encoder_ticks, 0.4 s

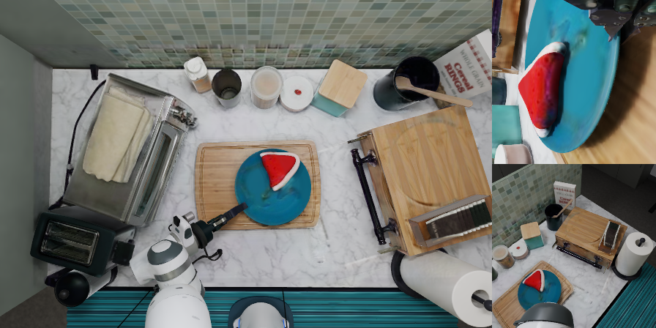R joints 14 19 27 -146 -74 108 72, 397 57 49, 44 -74 -52, -30 42 -85, 4. Camera 496 34 1071, 4 1 -100, 0 -100 -1
2202,2263,2358,381,1203,3281,2866,4

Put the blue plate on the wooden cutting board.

2220,2305,2354,407,1184,3256,2913,17
